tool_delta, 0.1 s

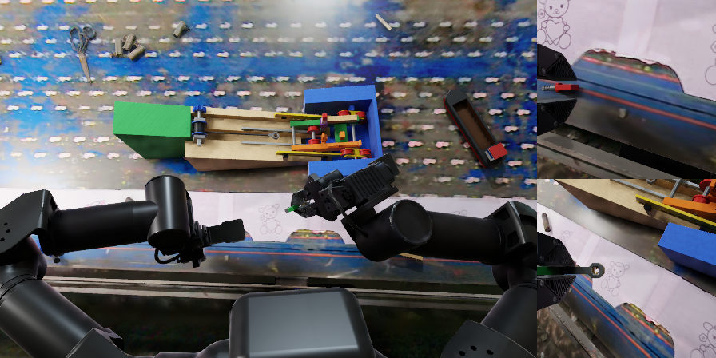R 8 886 160, -46 89 1, 43 23 -88, 9. L -256 1052 75, -10 99 -2, 21 0 -98, 21. Camera 1102, -7 97 24, 100 7 0

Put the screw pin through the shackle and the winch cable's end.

R500500500500500500491 L499498500501500500501
